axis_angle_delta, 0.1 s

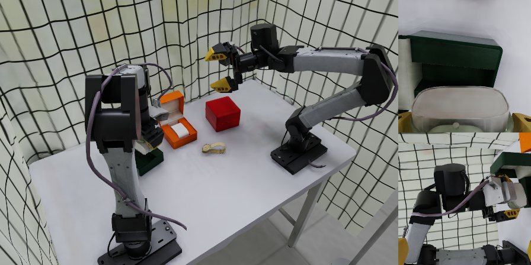R 237 -106 284, 41 89 -18, -8 -16 -98, 93. L 267 140 108, 2 1 -100, -96 -28 -2, 75. Camera -374 388 750, 59 -43 -68, -59 -81 0

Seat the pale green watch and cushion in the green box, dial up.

right position: 0.0 0.0 0.0; rotation: 0.84 -0.30 -0.44 0.1; gripper: 9.4
left position: 0.0 0.5 -0.2; rotation: 0.15 -0.59 -0.79 6.4; gripper: 6.8
